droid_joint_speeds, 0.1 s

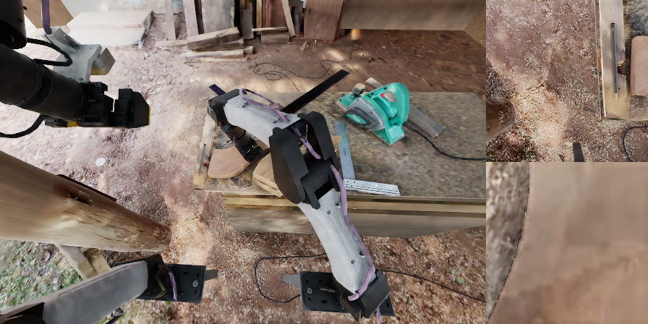R joints 38 144 125 -74 22 94, 412 13 24, 20 -32 -93, -83 -56 2, 78. L joints 13 76 98 -83 7 10, 274 270 309, 48 -1 -88, 1 -100 2, 94. Camera 40 9 545, 52 5 -85, 5 -100 -3

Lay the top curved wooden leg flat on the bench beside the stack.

[0.01, -0.02, -0.03, 0.00, 0.00, 0.01, 0.61, 0.00, 0.00, 0.00, 0.00, 0.00, 0.00, 0.00]
